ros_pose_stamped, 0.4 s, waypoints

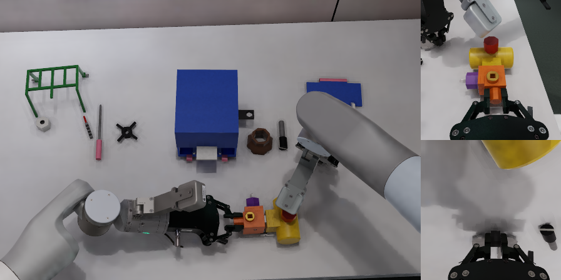R 564 -281 24, 21 -15 -97, 59 81 0, 14. L 434 -98 49, -2 -94 -35, -100 3 -1, 16. Camera 114 -25 1039, 45 -4 -89, -9 -100 0
right_pose: {position: {x: 0.5645, y: -0.2810, z: 0.0242}, orientation: {x: 0.306, y: 0.943, z: -0.039, w: 0.124}}
right_gripper: {position: 0.0136}
left_pose: {position: {x: 0.4342, y: -0.0985, z: 0.0491}, orientation: {x: 0.572, y: -0.589, z: 0.400, w: 0.407}}
left_gripper: {position: 0.0159}

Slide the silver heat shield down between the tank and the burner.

right_pose: {position: {x: 0.5771, y: -0.2708, z: 0.0734}, orientation: {x: 0.369, y: 0.927, z: 0.030, w: 0.059}}
right_gripper: {position: 0.0000}
left_pose: {position: {x: 0.4344, y: -0.0985, z: 0.0491}, orientation: {x: 0.572, y: -0.589, z: 0.400, w: 0.407}}
left_gripper: {position: 0.0000}
